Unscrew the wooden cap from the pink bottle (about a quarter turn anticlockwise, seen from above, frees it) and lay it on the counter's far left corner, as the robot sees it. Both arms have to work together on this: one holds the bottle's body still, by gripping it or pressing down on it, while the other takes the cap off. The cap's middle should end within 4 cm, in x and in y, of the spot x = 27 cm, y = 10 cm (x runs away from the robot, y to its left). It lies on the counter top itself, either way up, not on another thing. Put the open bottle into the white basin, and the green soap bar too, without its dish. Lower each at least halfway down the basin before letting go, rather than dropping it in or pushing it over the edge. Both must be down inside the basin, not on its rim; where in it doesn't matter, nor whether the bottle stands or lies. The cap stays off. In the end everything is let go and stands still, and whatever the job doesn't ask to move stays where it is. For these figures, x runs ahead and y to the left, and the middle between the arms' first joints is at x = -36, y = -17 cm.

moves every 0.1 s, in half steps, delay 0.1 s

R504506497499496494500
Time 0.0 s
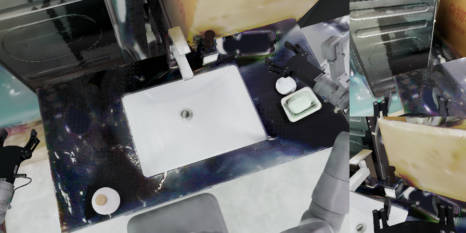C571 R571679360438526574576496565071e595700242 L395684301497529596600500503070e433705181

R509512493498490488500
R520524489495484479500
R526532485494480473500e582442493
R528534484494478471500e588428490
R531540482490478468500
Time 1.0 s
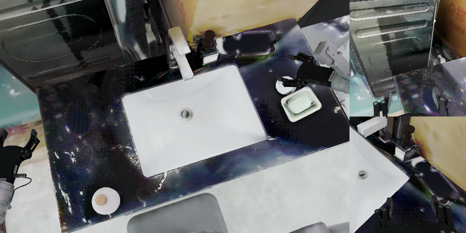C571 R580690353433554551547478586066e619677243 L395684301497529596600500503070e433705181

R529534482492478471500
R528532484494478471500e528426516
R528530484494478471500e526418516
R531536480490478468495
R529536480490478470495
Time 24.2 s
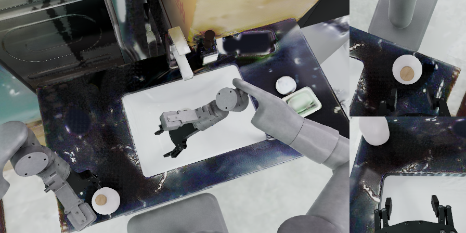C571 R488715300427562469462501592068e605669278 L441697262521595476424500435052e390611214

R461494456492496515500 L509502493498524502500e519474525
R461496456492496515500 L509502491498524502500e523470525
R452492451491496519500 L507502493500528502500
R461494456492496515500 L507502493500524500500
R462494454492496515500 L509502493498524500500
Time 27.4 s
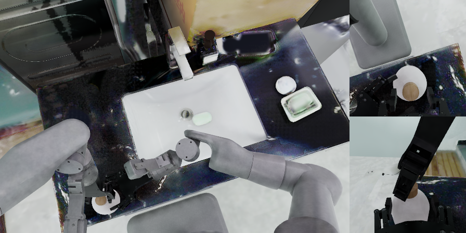C571 R451712261414521454453500588068e586692271 L446705259501594466400500495052e402603232

R487504490 L502508500
R491506493 L502508500
R491508493 L504510503
R491510493 L504510501
R491508493 L502510500
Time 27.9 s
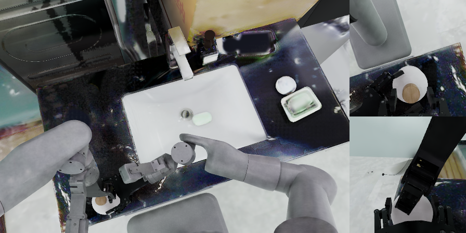C571 R448713259414521454453501588068e583694270 L447708259501594466400500495052e402604233

R492506497 L502508500
R496502499 L504504501
hold
hold
hold
R498500500502500500481 L502502500500500500463
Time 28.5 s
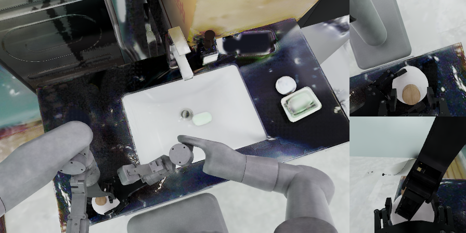C571 R447714258414521454453501588068e582694270 L447709259501594466400500495052e402605233

R500500500502500500481 L502500500500500500463
R500500498500500500484 L500500500500500500474
R500500500500500500484 L500500500500500500487
R500500500500500500484 L500500500500500500487
L500500500500500500487
L500500500500492500490
L500500500500484500490
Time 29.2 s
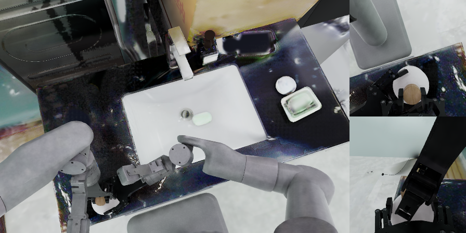C571 R447714258414521454453500588065e582694270 L447709259502594466400500494028e402605233

L502500500500472498490
L502500500500464498490
L502500500500462500490
L502500500500462500490e472520470
L502500500502462498490e466528465
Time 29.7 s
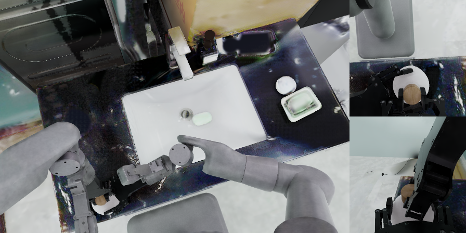C571 R447714259414521454453500588065e582694270 L447709259511594467406499467028e399605229

L504500499500462498490
L504500499500464498490
L504500501500464498490e474522466
L504498501500462498490e473528462
L504498501500462498490
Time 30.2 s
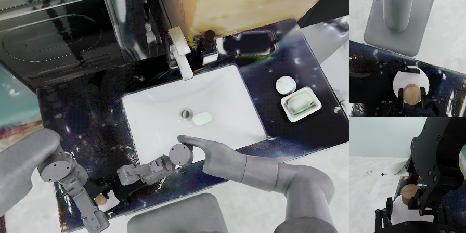C571 R447714259414521454453500588065e582694270 L447709259520594472420499440028e393610222

L504498501502464498490
L506498501502464498490
L506498501500462498490e477532461
L506498503500462498490e477538459
L506498503503464496490
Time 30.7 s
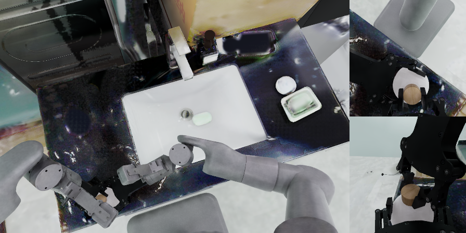C571 R447714259414521454453500588065e582694270 L447709259528594482449498414028e388615212

L506496503502464498490
L506496503502462498490
L506494503502464498490e488530458
L506494503502464498490e488536458
L506496503502464498490
